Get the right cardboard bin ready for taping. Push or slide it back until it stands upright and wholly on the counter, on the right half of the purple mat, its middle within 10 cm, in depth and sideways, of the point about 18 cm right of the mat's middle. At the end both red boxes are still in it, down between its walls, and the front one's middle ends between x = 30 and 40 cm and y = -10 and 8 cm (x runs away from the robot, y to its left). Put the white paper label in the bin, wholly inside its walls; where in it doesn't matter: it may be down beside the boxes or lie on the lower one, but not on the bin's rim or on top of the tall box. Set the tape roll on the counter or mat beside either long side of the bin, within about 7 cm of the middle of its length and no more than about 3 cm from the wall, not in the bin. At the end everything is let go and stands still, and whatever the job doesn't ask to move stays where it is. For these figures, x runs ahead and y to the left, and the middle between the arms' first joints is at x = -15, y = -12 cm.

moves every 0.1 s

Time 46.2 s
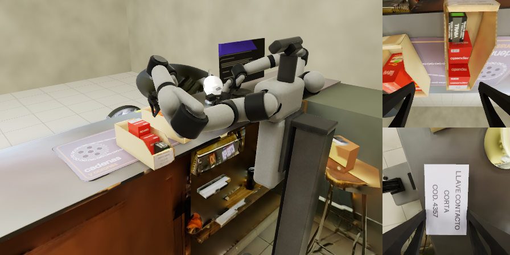C525 R534639587471595488449496586058e626560587 L471605515475593528426501433090e499574425

R489487493513484499500
R489487492513483499500
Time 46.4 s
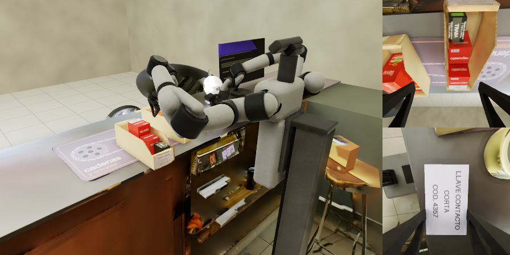C525 R532636585473596493439489579058e624556587 L471605515475593528426501433090e499574425

R489487492513483499500e490490498
R489488492513484500500e492493498
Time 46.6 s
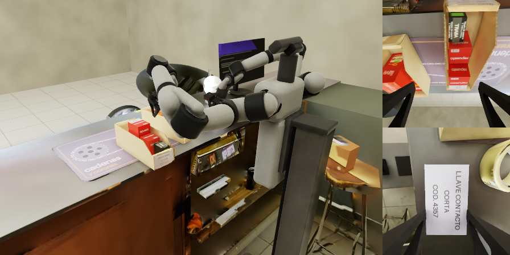C525 R529632584473596499431481569058e621554586 L471605515475593528426501433090e499574425

R490490493513485499500
R493493492512484498500
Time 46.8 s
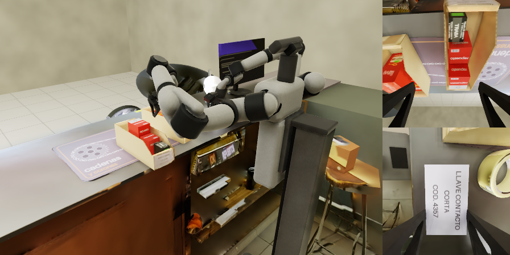C525 R528632583474597503426479564058e620553586 L471605515475593528426501433090e499574425

R489486492514483500500
R489485493514484500500
